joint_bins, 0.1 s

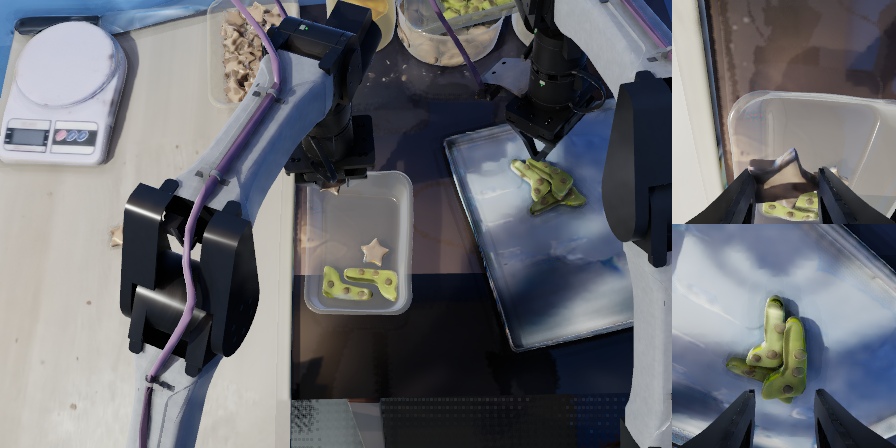R joints 0 135 114 -80 2 -39, 411 -256 73, -19 -4 -98, 63 -77 -9, 30. L joints -30 140 125 -76 0 -25, 405 11 84, -1 1 -100, -9 -100 0, 31. Camera -1 8 860, 41 1 -91, -14 -99 -8

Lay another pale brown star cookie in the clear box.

128 129 128 129 128 127 87 128 128 126 130 128 117 81
